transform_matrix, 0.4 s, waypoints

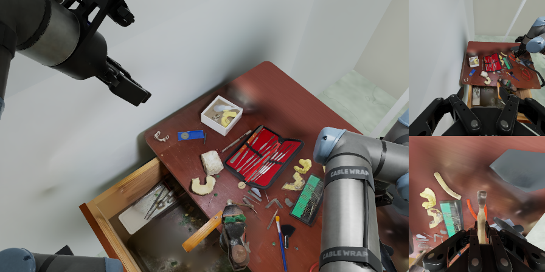R 713 -31 55, -21 -6 -98, 24 -97 0, 22. L 372 368 437, 48 2 -88, 2 -100 -1, 88. Camera 222 0 851, 35 41 -84, 76 -66 0
right matrix: 0.948 0.244 -0.205 0.713 0.238 -0.970 -0.056 -0.031 -0.213 0.004 -0.977 0.055; gripper: 0.022
left matrix: 0.876 0.018 0.483 0.372 0.009 -1.000 0.021 0.368 0.483 -0.014 -0.876 0.437; gripper: 0.088

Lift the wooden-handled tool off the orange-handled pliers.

right matrix: 0.826 0.535 -0.179 0.748 0.522 -0.845 -0.115 -0.049 -0.213 0.002 -0.977 0.057; gripper: 0.000
